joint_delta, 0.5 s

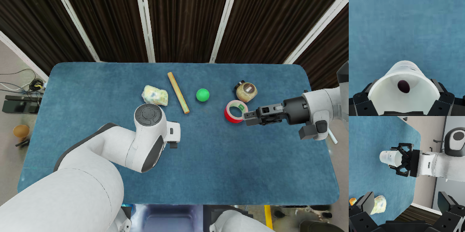R joints -28 -14 -1 -141 48 83 82, 352 -220 325, -9 89 -46, -13 44 89, 85. L joints 9 -13 -44 -163 -19 151 25, 308 71 102, -1 1 -100, -100 -6 1, 66. Camera 141 -8 871, 36 2 -93, 6 -100 0

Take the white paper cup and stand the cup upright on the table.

R499489503506473501520501 L565612464510643594386499
